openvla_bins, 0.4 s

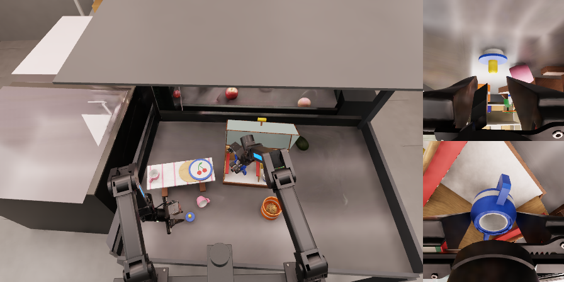R 148 119 1271, -19 31 93, -78 53 -34, 70. L -146 356 1170, 76 21 61, -23 -80 56, 37. Camera 1219, -2 -57 -82

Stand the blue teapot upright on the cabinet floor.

128 135 138 120 129 127 172 128 128 128 128 128 128 112
